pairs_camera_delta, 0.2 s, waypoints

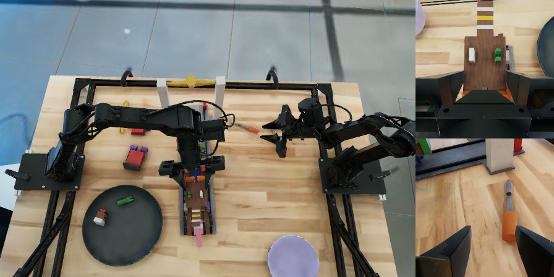R 201 -22 1094, -86 4 51, 25 -84 48, 38. L -36 141 907, 13 90 42, -99 10 10, 59. Camera 1037, 2 -40 -92

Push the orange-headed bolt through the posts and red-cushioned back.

R: position x=+2 y=-1 z=+3 rotation rx=-0.1 ry=+0.4 rz=+0.1 grip=-1 | L: position x=+0 y=+1 z=+3 rotation rx=-1.1 ry=-0.9 rz=+0.4 grip=-42
